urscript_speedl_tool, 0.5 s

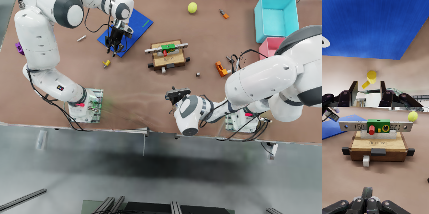R 81 918 316, -15 61 78, 98 0 19, 1. L -335 984 591, -44 65 -63, 83 3 -55, 40. Camera 1035, 0 98 22, 100 0 0

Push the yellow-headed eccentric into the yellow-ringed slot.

speedl(in_tool([0.000, 0.000, 0.000, 0.00, 0.00, 0.00]), a=5) # right
rq_move(255) # right
speedl(in_tool([0.001, 0.000, 0.000, -0.01, 0.00, 0.00]), a=5) # left
rq_move(134) # left
